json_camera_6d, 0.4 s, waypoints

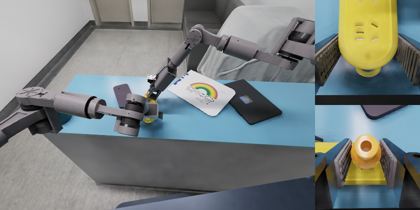R -43 -36 692, -50 55 67, 6 -75 66, 30. L -40 51 671, 3 20 98, 100 5 -4, 58. Base. Head -8 48. Camera 556, -1 -67 -75
{"right": {"position": [-0.043, -0.036, 0.692], "rotation": [-0.867, -0.364, -0.340, 0.057, -0.750, 0.659], "gripper": 0.030}, "left": {"position": [-0.040, 0.051, 0.671], "rotation": [0.057, -0.979, 0.194, 0.998, 0.049, -0.041], "gripper": 0.058}, "base": [0.000, 0.000, 0.000], "head": [-0.139, 0.835]}

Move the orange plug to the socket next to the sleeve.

{"right": {"position": [-0.043, -0.032, 0.697], "rotation": [-0.868, -0.364, -0.339, 0.057, -0.750, 0.659], "gripper": 0.000}, "left": {"position": [-0.040, 0.052, 0.671], "rotation": [0.058, -0.979, 0.194, 0.998, 0.051, -0.043], "gripper": 0.017}, "base": [0.000, 0.000, 0.000], "head": [-0.139, 0.833]}
